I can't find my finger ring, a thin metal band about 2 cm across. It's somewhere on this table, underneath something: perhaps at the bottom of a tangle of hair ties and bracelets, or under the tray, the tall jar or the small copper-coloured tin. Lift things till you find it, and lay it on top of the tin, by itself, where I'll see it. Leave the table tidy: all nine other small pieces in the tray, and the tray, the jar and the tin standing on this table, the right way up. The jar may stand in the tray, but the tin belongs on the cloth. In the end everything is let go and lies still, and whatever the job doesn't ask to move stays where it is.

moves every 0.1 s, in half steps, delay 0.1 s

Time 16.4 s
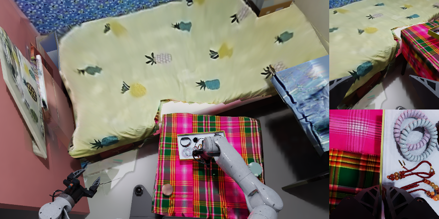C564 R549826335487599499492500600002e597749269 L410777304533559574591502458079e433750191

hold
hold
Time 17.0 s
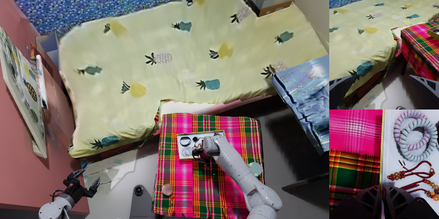C564 R548827335486599500492499600002e596750269 L410777304533559574591502458079e433750191

R499528496
R499528496e501494506
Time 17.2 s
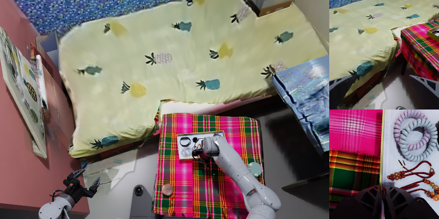C564 R549830335486599500492499600002e595750269 L410777304533559574591502458079e433750191

R499526496e502492508
R506524500
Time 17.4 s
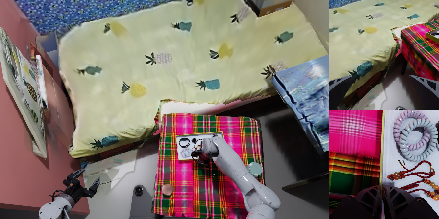C564 R548832335486599499492499600002e595750269 L410777304533559574591502458079e433750191

R504522501
R500516500
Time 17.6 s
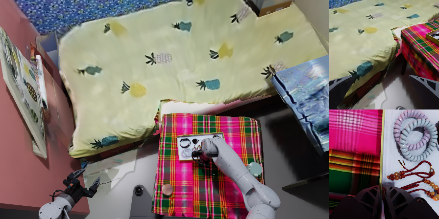C564 R549835335486599500492499600002e595750270 L410777304533559574591502458079e433750191

R499512496
R499510494
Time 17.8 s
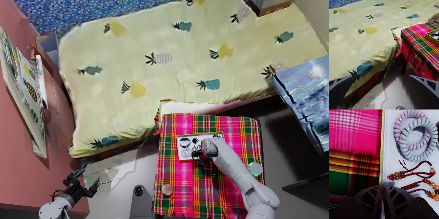C564 R548835336486599500492499600002e594750270 L410777304533559574591502458079e433750191

R500508494
R500506494498502500518
